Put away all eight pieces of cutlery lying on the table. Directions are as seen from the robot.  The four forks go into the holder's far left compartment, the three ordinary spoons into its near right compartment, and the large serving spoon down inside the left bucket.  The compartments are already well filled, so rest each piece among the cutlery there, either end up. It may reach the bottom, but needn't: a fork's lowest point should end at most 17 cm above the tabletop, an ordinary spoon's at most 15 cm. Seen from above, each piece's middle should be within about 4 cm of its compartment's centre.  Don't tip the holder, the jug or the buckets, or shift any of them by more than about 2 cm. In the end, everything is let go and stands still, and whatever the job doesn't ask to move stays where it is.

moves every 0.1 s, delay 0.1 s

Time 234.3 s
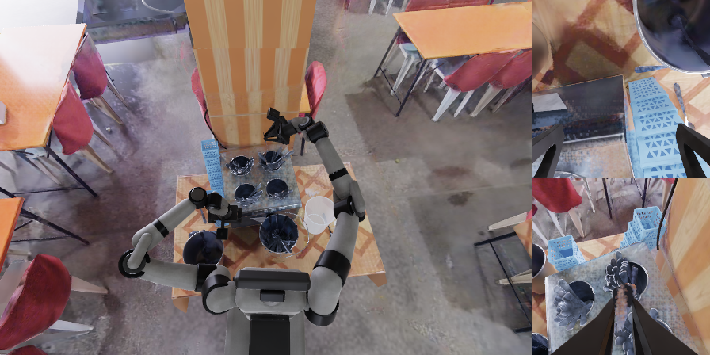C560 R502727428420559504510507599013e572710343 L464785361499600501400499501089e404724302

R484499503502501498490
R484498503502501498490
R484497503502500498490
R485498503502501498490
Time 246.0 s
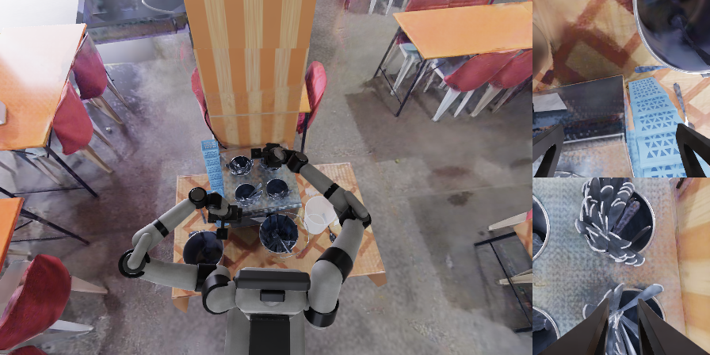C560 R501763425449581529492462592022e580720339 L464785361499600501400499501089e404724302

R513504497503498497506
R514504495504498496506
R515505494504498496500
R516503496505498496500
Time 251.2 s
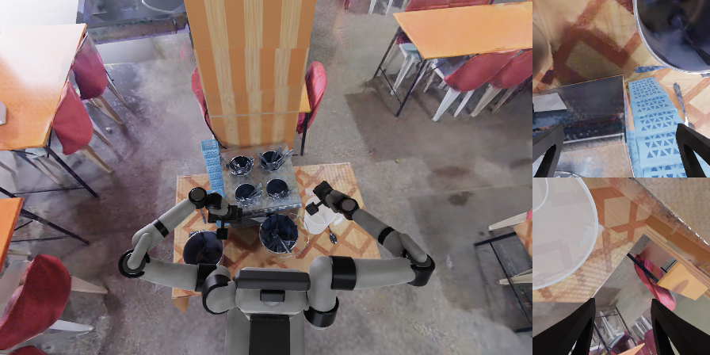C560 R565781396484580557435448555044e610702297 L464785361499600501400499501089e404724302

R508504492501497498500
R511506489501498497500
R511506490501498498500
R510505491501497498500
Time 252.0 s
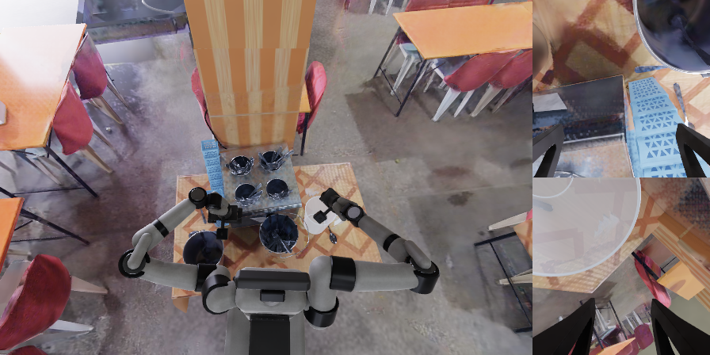C560 R573784390487579560427451548044e610699291 L464785361499600501400499501089e404724302

R507504493500498498500
R508505491500497497500
R510507490501497497500
R511506490501497498500
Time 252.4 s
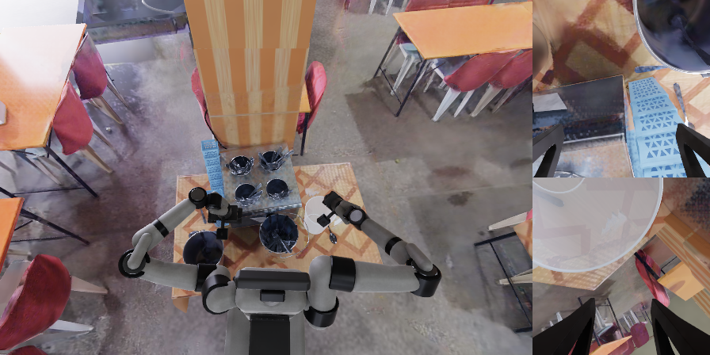C560 R577785387488579560424454546044e611699289 L464785361499600501400499501089e404724302

R511507489501497498500
R513507490501497497500
R513508490501498497500
R512507490500498497500
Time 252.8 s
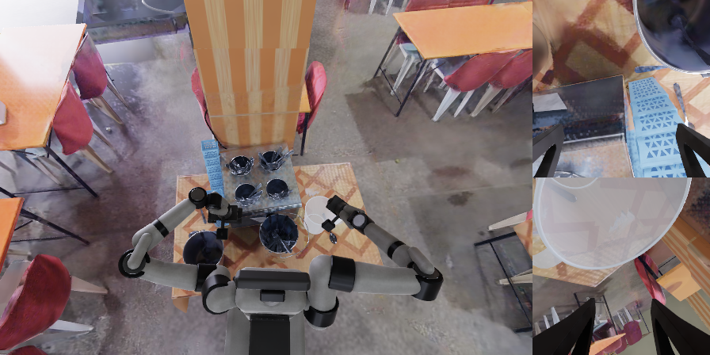C560 R581787384489578561420456542044e610698287 L464785361499600501400499501089e404724302

R507505492
R507505493500498498500
R508506491501497498500
R511509489500497497500
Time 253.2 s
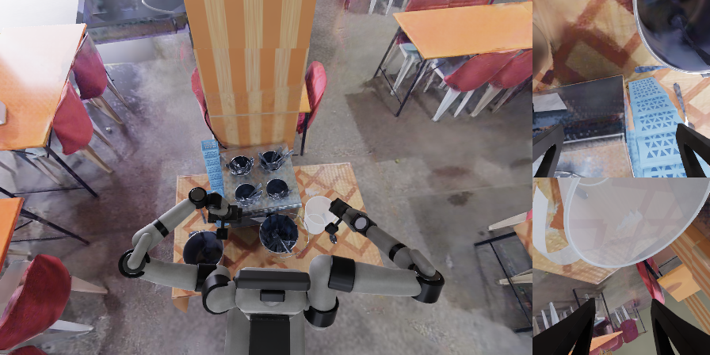C560 R584789382490578561418459539044e610697285 L464785361499600501400499501089e404724302

R513509489500497497500
R511508489500496497500
R511509488500496497500
R511509489500497497500
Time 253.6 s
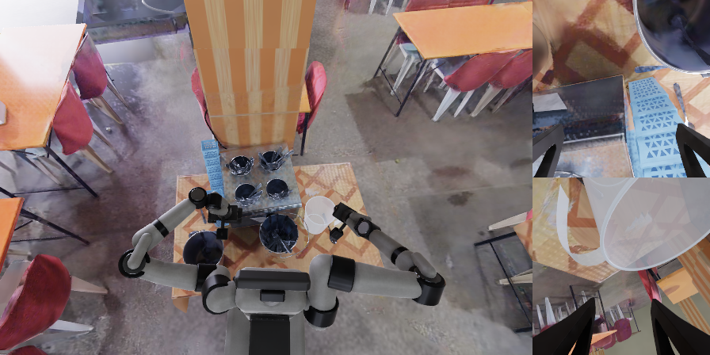C560 R589792378491578561414463535044e610697284 L464785361499600501400499501089e404724302

R511509489500497497500
R507506492
R506507492500498499500
R506508492500496498500
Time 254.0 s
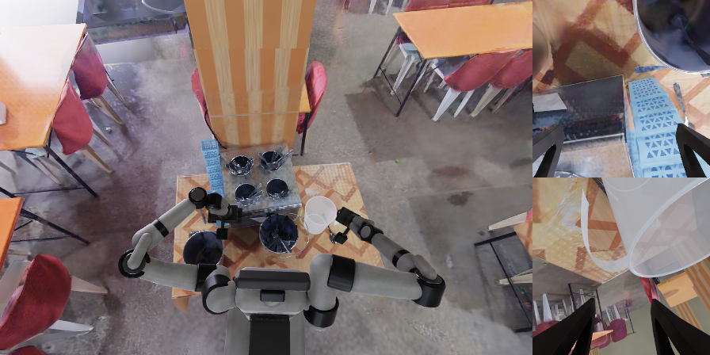C560 R592794375492579561411466531044e610697283 L464785361499600501400499501089e404724302

R509512489499496497500
R510512490499496497500
R508511490500496497500
R508511490500496497500
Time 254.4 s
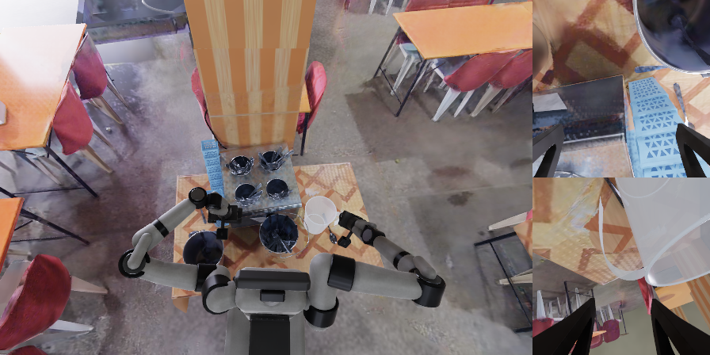C560 R595798372492579561408470526044e610697283 L464785361499600501400499501089e404724302

R508511489499496497500
R508508492500497497500
R505510492500496498500
R504513492499495498500
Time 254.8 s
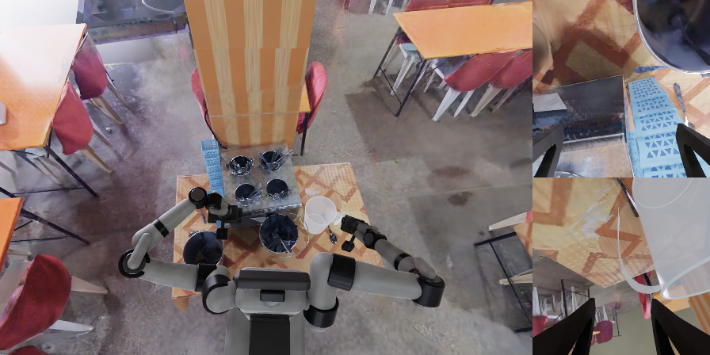C560 R598801369493580560406475521044e611698283 L464785361499600501400499501089e404724302

R505515492499495497500
R502515492499495497500
R499515492499494498500
R501515492499494498500
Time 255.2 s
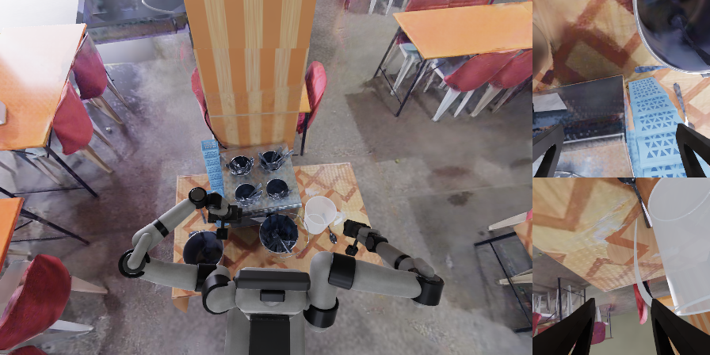C560 R601806366493581558403481516044e611699284 L464785361499600501400499501089e404724302

R502512494500495498500
R499513494499495498500
R497515495499494498500
R497516495499494498500
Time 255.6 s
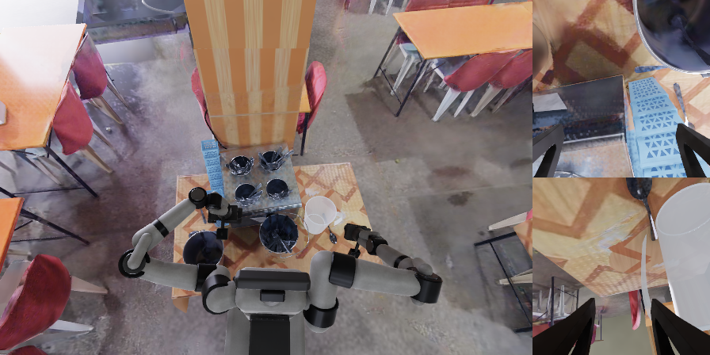C560 R603811364493582557402485509044e611701285 L464785361499600501400499501089e404724302

R497517494499494498500
R497516494499494499500
R497516494499494499500
R498514494500495499500
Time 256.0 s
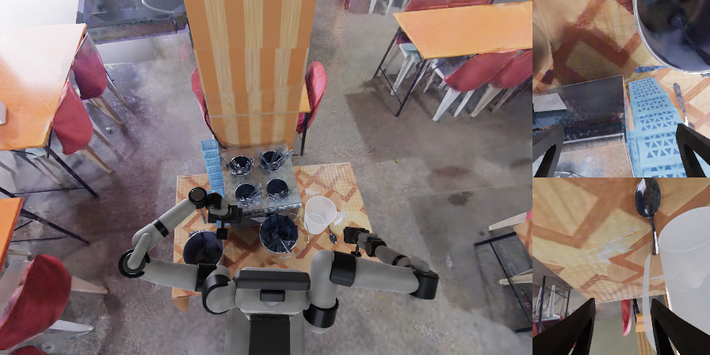C560 R603817362492583556401489502044e612705288 L464785361499600501400499501089e404724302

R496514495500495499500
R495516495499494499500
R493516496499494499500
R493516497499494499500e504514503
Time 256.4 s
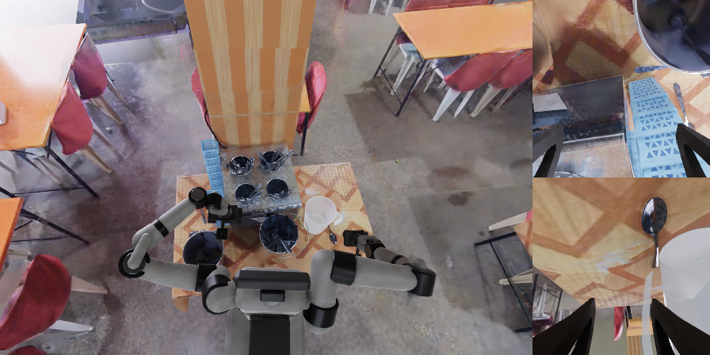C560 R603822361491583555400493495044e612708290 L464785361499600501400499501089e404724302

R494516497499494498500e504514502
R494518492498494498500
R497521487497495498500
R499513494499497499500
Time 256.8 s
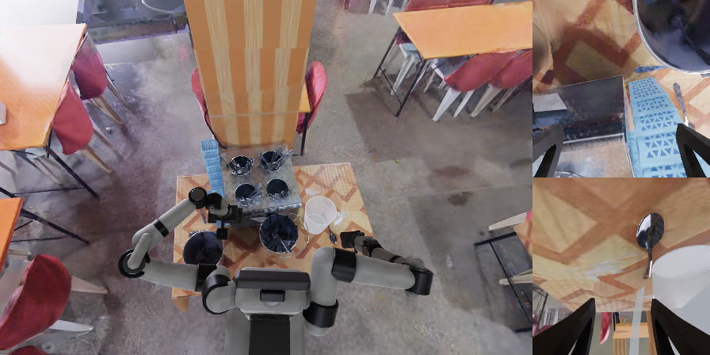C560 R602827361489584554401496487044e613712291 L464785361499600501400499501089e404724302

R493510499500497500500
R493510500
R494511500500497499500
R493510500500497499500
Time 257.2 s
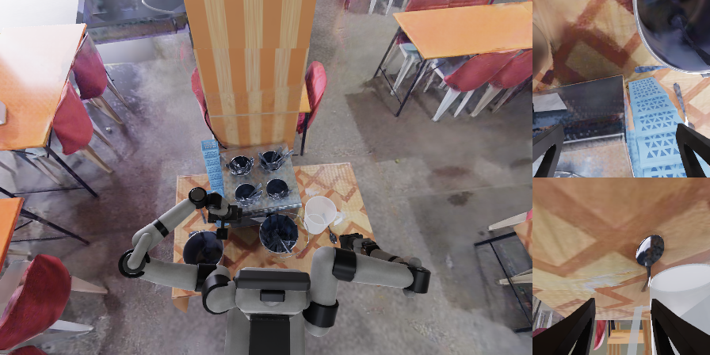C560 R601832359489585552401497484044e613715292 L464785361499600501400499501089e404724302

R494509501
R495508501500498500500
R496507501
R496506501500498500500
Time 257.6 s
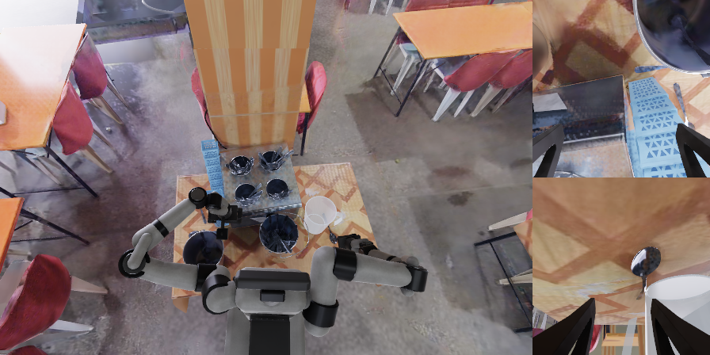C560 R599835359488585552402498481044e613718294 L464785361499600501400499501089e404724302

R495506501500498500500
R495506500500498500500
R495506500500498500500
R496505500
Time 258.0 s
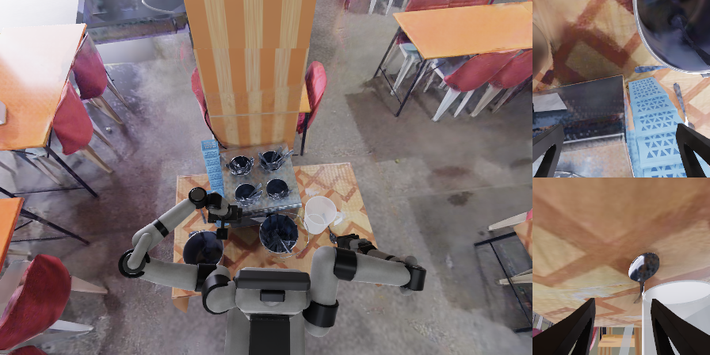C560 R598837360488585551402499479044e613720295 L464785361499600501400499501089e404724302

R497505501500498500500
R497505501
R496505501500498500500
R495505500
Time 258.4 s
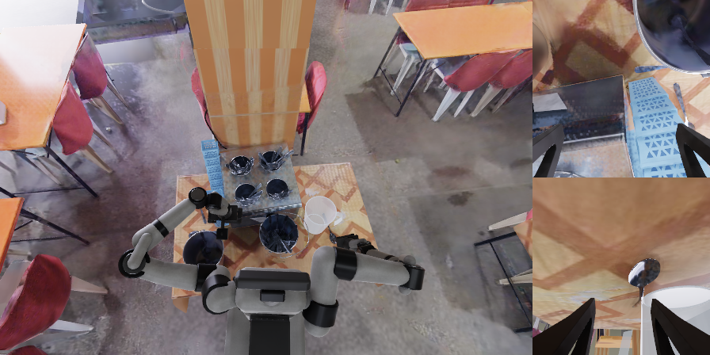C560 R598838360487585551403500477044e613721295 L464785361499600501400499501089e404724302

R495505500500498500500
R496506500
R496506500500499500500
R497504500
